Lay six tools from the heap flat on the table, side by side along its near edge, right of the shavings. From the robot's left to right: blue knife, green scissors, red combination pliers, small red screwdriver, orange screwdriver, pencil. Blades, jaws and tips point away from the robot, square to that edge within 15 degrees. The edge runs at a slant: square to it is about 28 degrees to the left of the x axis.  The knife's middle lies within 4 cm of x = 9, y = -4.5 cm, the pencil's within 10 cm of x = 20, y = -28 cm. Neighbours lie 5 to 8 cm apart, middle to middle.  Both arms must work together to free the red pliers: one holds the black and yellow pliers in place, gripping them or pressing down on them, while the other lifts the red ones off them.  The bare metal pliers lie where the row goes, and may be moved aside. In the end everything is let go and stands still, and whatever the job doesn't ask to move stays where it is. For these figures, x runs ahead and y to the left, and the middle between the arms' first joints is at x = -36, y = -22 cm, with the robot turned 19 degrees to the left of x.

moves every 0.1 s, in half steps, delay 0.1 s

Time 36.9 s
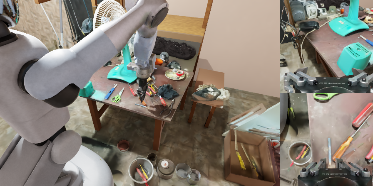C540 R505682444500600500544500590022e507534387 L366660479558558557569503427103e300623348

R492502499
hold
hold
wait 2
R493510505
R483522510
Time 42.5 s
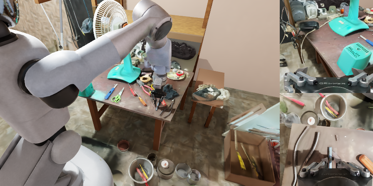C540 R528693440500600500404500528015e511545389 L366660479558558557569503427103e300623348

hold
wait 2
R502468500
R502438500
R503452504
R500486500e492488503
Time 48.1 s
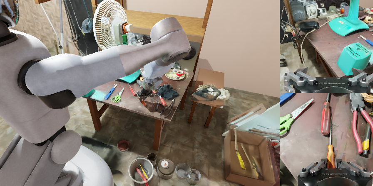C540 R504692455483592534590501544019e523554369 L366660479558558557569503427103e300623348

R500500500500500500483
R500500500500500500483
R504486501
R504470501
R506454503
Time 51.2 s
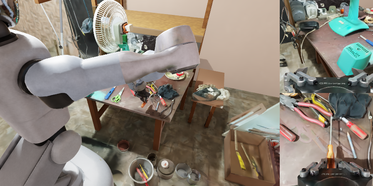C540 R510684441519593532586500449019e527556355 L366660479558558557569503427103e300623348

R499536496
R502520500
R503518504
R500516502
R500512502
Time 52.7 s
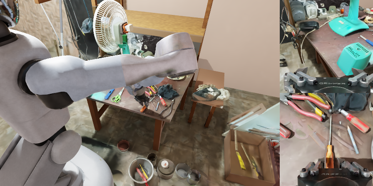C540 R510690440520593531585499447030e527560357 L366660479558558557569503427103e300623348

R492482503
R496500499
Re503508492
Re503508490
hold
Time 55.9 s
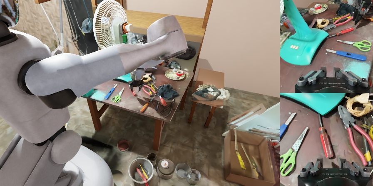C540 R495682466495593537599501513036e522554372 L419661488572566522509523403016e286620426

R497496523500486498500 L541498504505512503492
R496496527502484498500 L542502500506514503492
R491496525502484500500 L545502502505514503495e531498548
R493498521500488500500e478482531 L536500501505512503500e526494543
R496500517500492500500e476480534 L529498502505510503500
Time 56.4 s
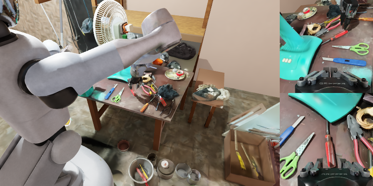C540 R491682473489593536596501528036e518551380 L431662488572568515493528404004e294621440

R498496514500494498500 L522498501502508502500
R502496512500494498500 L518500501502506500495
R496498513500492500500 L516500502502506500495
R498498512 L514500500e508492517
R499498510500496500500e484486518 L514498502502504500500e506488517
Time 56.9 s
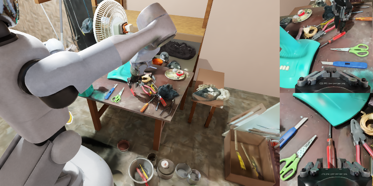C540 R490681476487593535594500534036e514549385 L436662488572569512487530405000e298621445

R495500509500494500500e483484521 L512500500
R499496510502494500500 L512500500502504502500
R499496508 L510500501
R501498506 L506500501
R499498506 L500500502
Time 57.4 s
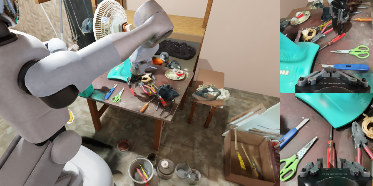C540 R490682477486593535593501537036e512547388 L439661488572569511484531406000e300620448

R499498504 L500502502
R496498503
R498498502
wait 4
R499514506
R497528510
R495546509
R496552513
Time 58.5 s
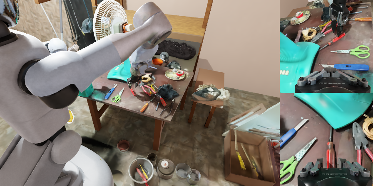C540 R489684478485593535593500538036e512549389 L439662488572569511484531406000e301620448

R497540510
R499524506
R501508506500500498465
R500504502500498498465
R500502500500500498475
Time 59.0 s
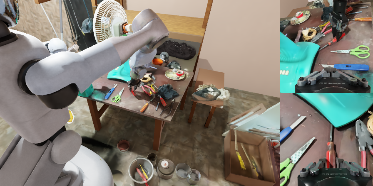C540 R489692481486593535593500537026e511555393 L439662488572569511484531406000e301620448

R502502500500500500479
R500502498500500500479
R500502498500500500479
R501496496492500497490
R503488492483500494490
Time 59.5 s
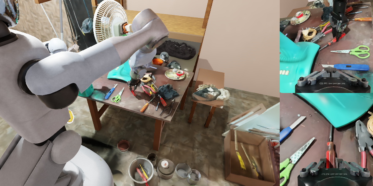C540 R489692481486593535593500538022e510555394 L439662488572569511484531406000e301620448

R507478481477500491490
R514472472476500489490
R519474465485500492490
R517480465494500497490e487458496
R517486463e489460493
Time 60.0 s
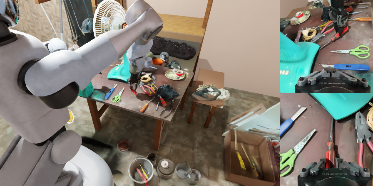C540 R491687475493598519592500538023e506548397 L439662488572569511484531406000e301620448

R514488472
R505490481498500498490
R507484477
R512472472
R511480480e494470489
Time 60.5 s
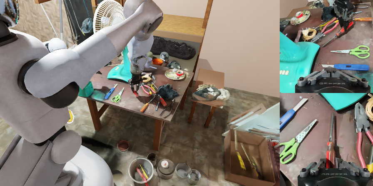C540 R493684468493598516592500538022e505542395 L439662488572569511484531406000e301620448

R505492491e488482502
hold
hold
hold
hold
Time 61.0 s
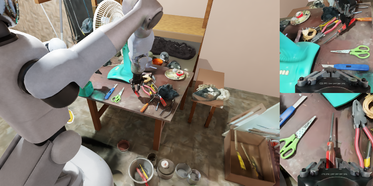C540 R495682465494598516593500538022e504538393 L439662488572569511484531406000e301620448

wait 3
R501502494502508502490
R502504486506516503490
R504508471510528503490
R503510461511534505490e525496462
R498512456511536505490e527498460
R504514457512536502490
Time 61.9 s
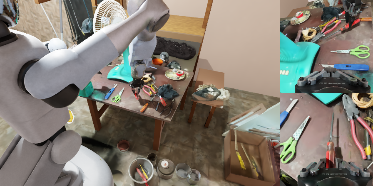C540 R496683461496597526599500517022e509538387 L439662488572569511484531406000e301620448

R500514454512536502490
R498514454510538501490
R496524458508532501490
R493530465508524501490e527538476
R495530478504514501490e520536487
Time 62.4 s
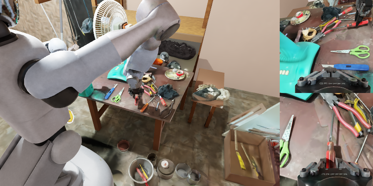C540 R498687452506593536599499485022e515541379 L439662488572569511484531406000e301620448

R492528489
R500516500
R502510502
R502504502500500498514
R500502502500500498513
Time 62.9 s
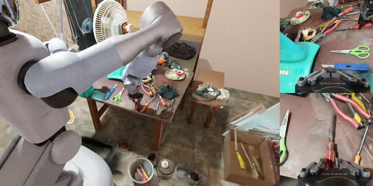C540 R497691449507593537598501481023e518546378 L439662488572569511484531406000e301620448

R500502500500500500511
hold
hold
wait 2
R499470496
R499440492
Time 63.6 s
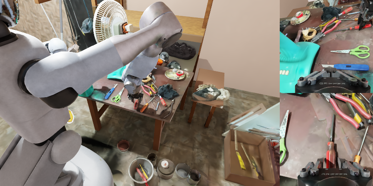C540 R497691449507593537598500481034e517546378 L439662488572569511484531406000e301620448

R499452496
R499484496e506496483
R499502492e507506491
hold
hold
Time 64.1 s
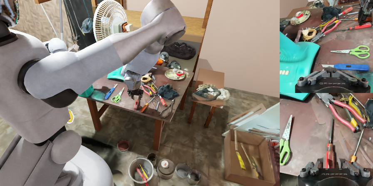C540 R497684449507593537598500480034e518542372 L439662488572569511484531406000e301620448

hold
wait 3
R504498512502492500500 L514502502502504500500
R508498525502486500500 L527504504504508501500
R515498536504484499500 L551506507506512503500
R516498544506480499500 L568506509511514505500
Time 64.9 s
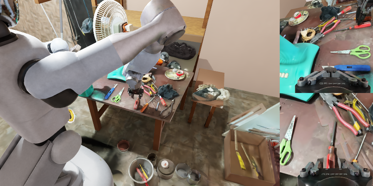C540 R497684452504592539599501488034e518542373 L442663489571570509480532407000e305621451

R515500536504482499500 L562506508508514503500
R517500534504484497500 L562506510508514503500
R515498536504482499500 L566510513511514505500
R515498538504482499500e503514506 L576508510511518505500
R516498528502488498500e504512501 L549506507506512503500
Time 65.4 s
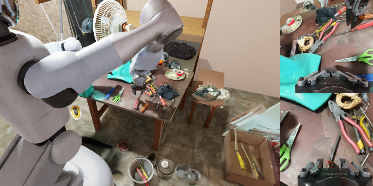C540 R500683461497590543600500506034e517543376 L459666491569572507467539414000e321624459

R510498529502488502506 L548506512508510501500
R511498535504484501506 L560510512510516503500
R518498542506482499500 L574510510511518505500
R510498531504488499500 L548506512508510503500
R512498531504488499500 L548508512508512503500
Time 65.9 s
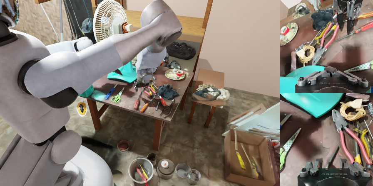C540 R502683469491589544598500519039e517545378 L473668493567574504456544422000e336623465

R509498535504482501500 L558512514510518503500
R516496542504482501500 L573510514510520503500
R514496530504488499500 L546508514506512503500
R515496532504488499500e501518510 L546508514508512503500
R509498537504482501500e500524514 L559512516511518505500e571490504
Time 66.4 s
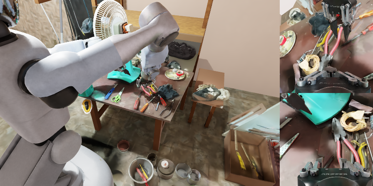C540 R504682476484588545595500533039e516548382 L487670496566575501446548431000e351620469

R516498544504482501500 L571510514513520504500e585486504
R513498533504488501500 L549506515508512501500
R512496529504490501500 L537508517506510501500
R510498527502488502500 L536508515506512503500
R510496529504488499500 L538506511506512503500
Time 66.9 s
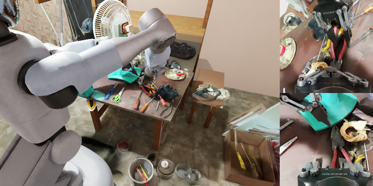C540 R506682484476586545589501545039e515552386 L500673499564577499436552444000e366617470

R510496527504490499500 L530506510506508501500
R507498519502492500500 L523506509506506501500
R504498516 L517504506504506499500
R502498514502494502505 L515502504
R500498512502494502505 L511502505502504500500
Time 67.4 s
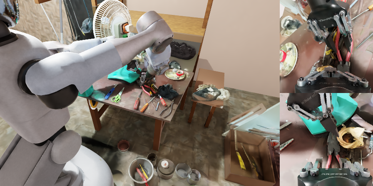C540 R508681488473585545586500551040e514555389 L506674500563578498432554450000e375614470

R504500514502494500500 L514500500e515482506
R502498514500494500500 L512500502502504500500e515480506
R502498512500496502500 L511502505504506501500
R504498512502496502500e502514502 L512502502
R501500508 L508500501
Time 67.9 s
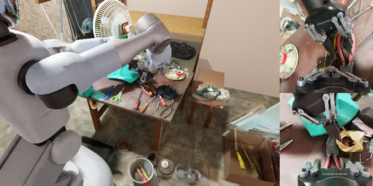C540 R508681491471585544584501555044e513557391 L509675501562578498430554453000e378611470

R501498504
hold
hold
hold
hold
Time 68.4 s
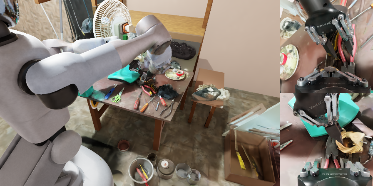C540 R508681492470585544583500556044e513559391 L510675501562578497430554454000e379611470

hold
R499514506 L504508501
R498528512 L506518503
R492546513 L514534502
R488550518 L518546501
R493534511 L510536499
R495518507 L508532501
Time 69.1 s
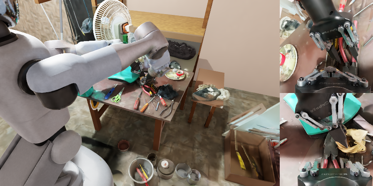C540 R508689494470585544583500556044e511565395 L513681502563578498430555454000e384611468

R497510506 L512532500
R493508505 L510528497
R492506503500498500460 L506524499e516492496
R496500503500500500460 L508522499e516490498
R496502503500500498467 L508518499
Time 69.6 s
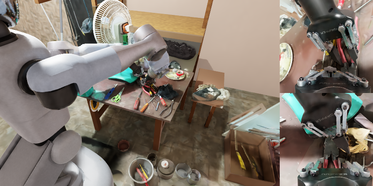C540 R508691495470584544583500556034e511568396 L515686502563578497430555453000e388612466

R496502501500500498468 L504512499
R496502501500500500468e503506495 L502512500
Re503506495 L502512500
L502514498
L500514498
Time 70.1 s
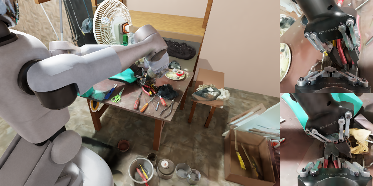C540 R507691495470585544583499556033e511568396 L517689502563578498430555454000e391611464

L498514498
L498514498
L496512499
L496510499
L496510499
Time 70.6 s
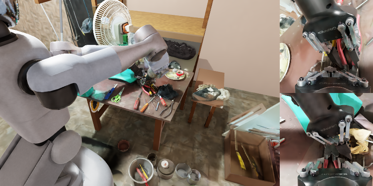C540 R507691495470584545583500556033e511568396 L517690502563578497430555454000e392611464

L496508501
L496508499
L496506499
L496506499
L498504498
L498504498
L498504498
L498504498
R500496498 L498504498
R499490496 L498504500
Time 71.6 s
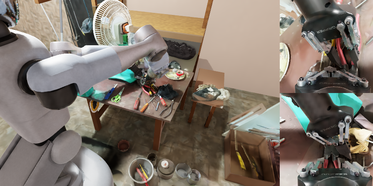C540 R507691495470584545583499556033e511567395 L517691502563578498430555454000e392611464

R500482488 L498504500
R503474481
R513468462 L498502502
R517468445 L497502505
R517480459 L497502505
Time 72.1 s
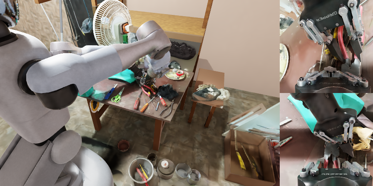C540 R507688489470585544583501556032e514563391 L517691501563578497430555454000e392611463

R513476476 L497502505
R513468478 L497502505
R520468473e520480457 L497502505
R518472481e517486461 L497502505
R511476490 L497502505
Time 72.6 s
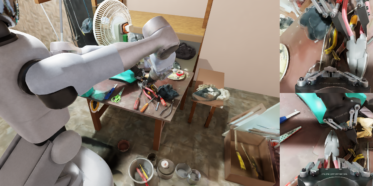C540 R509685479470585543583501556032e518557383 L517691501563578497430555454000e392611463

R512478498 L497502505
R514468498 L497502505
R515458494 L497502505
R516466500 L497502505
R513482504 L497502505
